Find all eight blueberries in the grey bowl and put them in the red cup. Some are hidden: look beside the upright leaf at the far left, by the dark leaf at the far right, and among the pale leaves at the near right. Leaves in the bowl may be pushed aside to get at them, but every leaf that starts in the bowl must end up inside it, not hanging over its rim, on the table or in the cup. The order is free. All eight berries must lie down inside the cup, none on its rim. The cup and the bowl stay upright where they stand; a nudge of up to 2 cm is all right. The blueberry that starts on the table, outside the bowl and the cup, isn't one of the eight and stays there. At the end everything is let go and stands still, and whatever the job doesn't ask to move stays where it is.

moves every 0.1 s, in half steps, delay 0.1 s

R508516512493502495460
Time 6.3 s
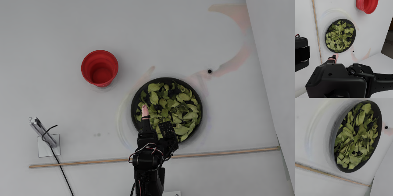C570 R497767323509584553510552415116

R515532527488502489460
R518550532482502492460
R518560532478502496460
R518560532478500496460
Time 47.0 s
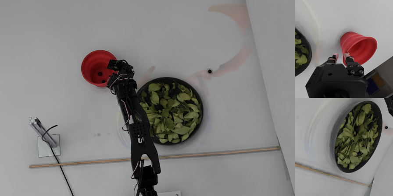C570 R470815379479587545583540462014

R532514485481536506500
R535514485481536506500
R532512485481536506500
R532512485483536505500
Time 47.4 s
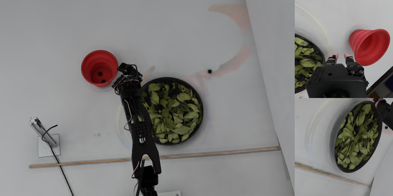C570 R475818376484591537569538438014

R531514484483536505500
R531512484483538505500
R530512482483538505500
R529510485484538503500
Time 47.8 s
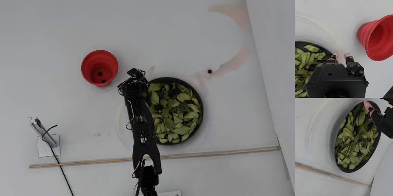C570 R479820373488595530550532419014

R529510485484538503500
R528510483484538503500
R525512483484538503500
R524512482483538502500
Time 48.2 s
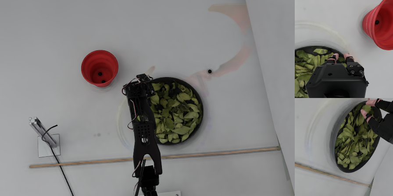C570 R484822371492597523526524407014

R522512486484538500500
R522514486484538500500
R521512490487534501500
R516510491490530501500
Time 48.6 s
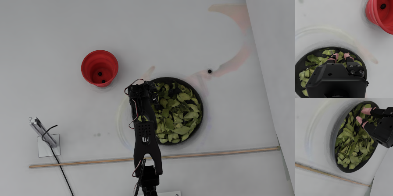C570 R487825367495599513502513401014

R512512495494518500500
R511512498499508498500
R510514499499506498500
R510516499499506498500
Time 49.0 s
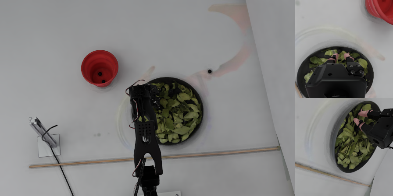C570 R488827366496599510493509401014

R510516499
R510510502
R508502503
R510500502
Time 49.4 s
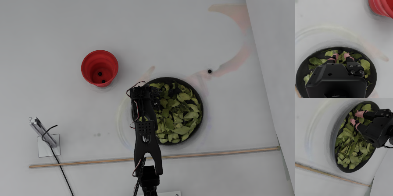C570 R489830366496600509492508401014

R506500500
R508500501
R508500501
R508498503
R507498502
R507498502
R507498505
R507500502
R507498502
R508500501
R507500502
R507498502
R507500502
R510512502
R513524502
R511526501499506498500
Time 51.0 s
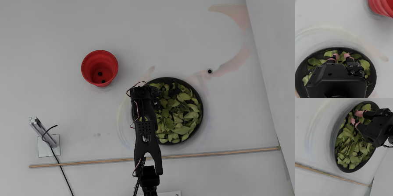C570 R489831366497600509492509401014

R508522501500506500500
R508516501
R509516498
R507508502502506499500
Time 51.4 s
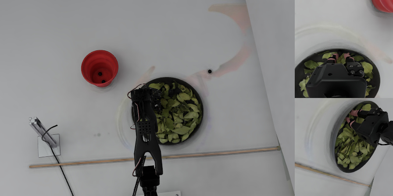C570 R489835367497599510491510401014

R505504503
R507504505503504500500
R507504508506504500500
R508506503504506499500
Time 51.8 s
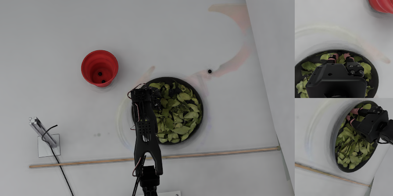C570 R489835368497599513491512401014

R507508505506504500500
R507506502
R507506499
R509506498500504500495
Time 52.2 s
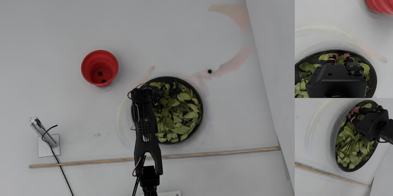C570 R489835370496599517491516402014

R509508495497504500495
R507504496497504500495
R509506495497504500495
R508508493496504498495
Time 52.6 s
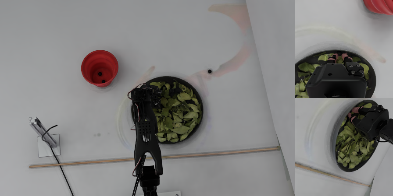C570 R489835370496598518491518402007

R508506493496504498495
R508506493497504500495
R508506493497506500495
R508494493496504498506
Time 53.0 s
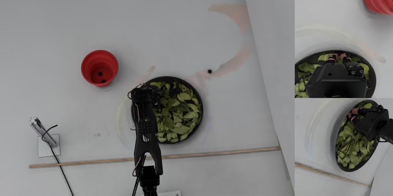C570 R489835370496598518491518402005

R509484495
R507468496
R507450502
R507464505
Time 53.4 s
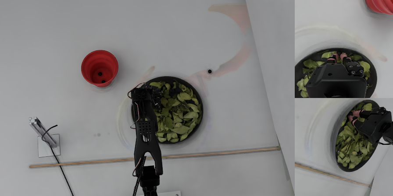C570 R489832369496599515491515402004

R506486500
R506500495497504500506
R506496500
R507498499
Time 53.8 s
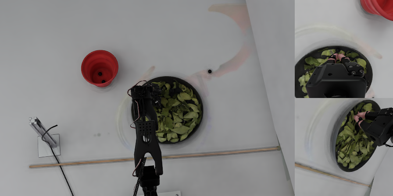C570 R489829369496599516491516402000

R504498499500504500506
R506496500
R507496502
R507500499
R506498500
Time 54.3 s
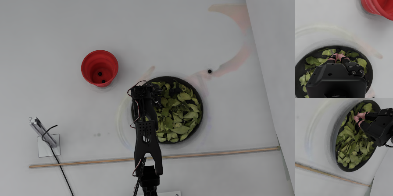C570 R489829369496599516491515402000

R506498500
R507498502
R506498500
R507492502500494497518
R507486502502486496518
R511480501500478494514
R515474502501472492500
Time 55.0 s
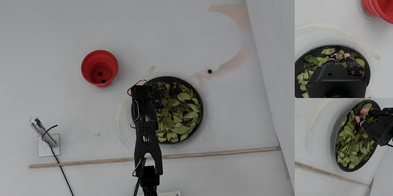C570 R489827370496599517498517401015

R517478498499470490500
R517478498501470492500
R519480497499470490500
R520484496498470491500
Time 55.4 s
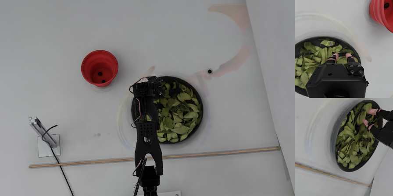C570 R491823370498599517524517404017

R520488496498470491500
R520492496499472490500
R522496494498472491500
R523498496499470490500
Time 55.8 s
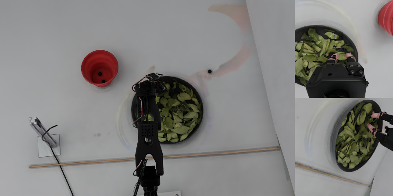C570 R494821369500599516548514413017

R523504496499470490500
R524510495496470490500
R524510497499470490500
R523514496498470491500
